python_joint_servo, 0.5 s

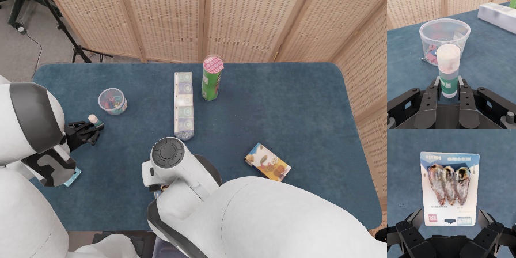R joints 27 5 22 -151 -5 156 -102, 274 79 87, 1 0 -100, 93 36 0, 85. L joints 4 30 36 -144 -113 112 115, 439 444 37, 77 -35 -54, -41 -91 1, 23. Camera 152 3 862, 37 7 -93, 15 -99 -1
right.servo_j([0.471, 0.084, 0.392, -2.642, -0.083, 2.721, -1.781])
right.gripper.move(0.085)
left.servo_j([0.061, 0.521, 0.630, -2.520, -1.965, 1.952, 2.013])
left.gripper.move(0.023)

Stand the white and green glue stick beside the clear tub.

right.servo_j([0.471, 0.081, 0.391, -2.644, -0.083, 2.721, -1.781])
left.servo_j([0.085, 0.554, 0.615, -2.511, -2.009, 1.935, 2.030])
left.gripper.move(0.000)
